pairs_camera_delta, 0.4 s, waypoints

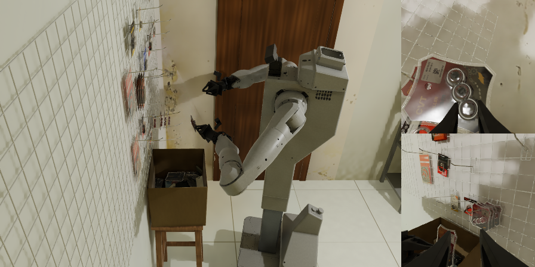R 30 -248 2153, -73 31 -61, -68 -42 60, 31. L -17 -31 2109, -71 -36 60, 35 56 75, 20. Base. Camera 2355, 0 -83 -56

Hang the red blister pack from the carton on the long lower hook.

R: rotation rx=+0.0 ry=-0.1 rz=+0.1 grip=-1 | L: position x=-29 y=-47 z=-19 rotation rx=+1.4 ry=-1.8 rz=+0.2 grip=-5
